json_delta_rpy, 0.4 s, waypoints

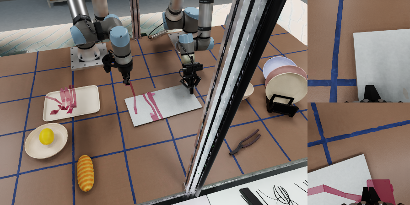R 496 -169 152, -13 4 -99, -97 21 14, 2. L 529 189 24, 57 0 -82, 0 -100 1, 0. Camera 1324 -241 918, -65 16 -75, 25 97 0

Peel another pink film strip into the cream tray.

{"right": {"position": {"x": -63.5, "y": -169.1, "z": 24.6}, "rotation": {"roll": 0.0, "pitch": 0.0, "yaw": -2.1}, "grip": 0.00}}
